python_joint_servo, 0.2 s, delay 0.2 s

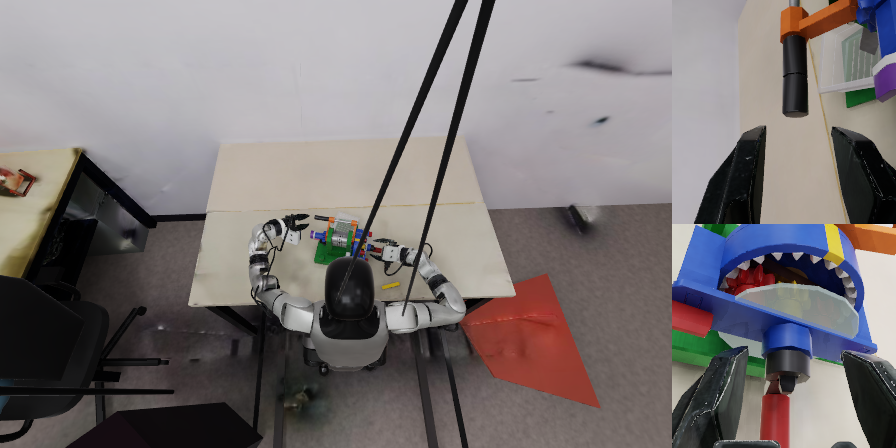R joints -20 -66 25 -9 24 -15 40, 287 -99 109, 38 82 -43, 85 -13 50, 48. L joints -45 50 -4 37 -1 -53 -65, 367 151 172, 49 -80 -35, -49 8 -87, 32. Camera -179 24 1119, 49 2 -87, 1 -100 -1
right.servo_j([-0.356, -1.148, 0.441, -0.150, 0.424, -0.259, 0.693])
right.gripper.move(0.048)
left.servo_j([-0.787, 0.872, -0.075, 0.641, -0.010, -0.927, -1.136])
left.gripper.move(0.032)

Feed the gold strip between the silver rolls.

right.servo_j([-0.330, -1.333, 0.397, -0.283, 0.521, -0.148, 0.762])
right.gripper.move(0.049)
